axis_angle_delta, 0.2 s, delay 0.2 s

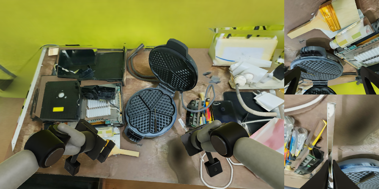R 475 -84 80, 24 14 -96, -46 89 1, 6. L 450 214 131, 32 -20 -93, 54 84 0, 89. Camera 320 15 773, 41 11 -90, 7 -99 -9

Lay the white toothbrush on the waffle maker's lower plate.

right position: -0.1 -0.3 0.6; rotation: -0.72 0.52 -0.45 0.9; gripper: 0.0
left position: 0.0 0.0 0.0; rotation: 0.73 -0.58 -0.36 0.1; gripper: 9.0
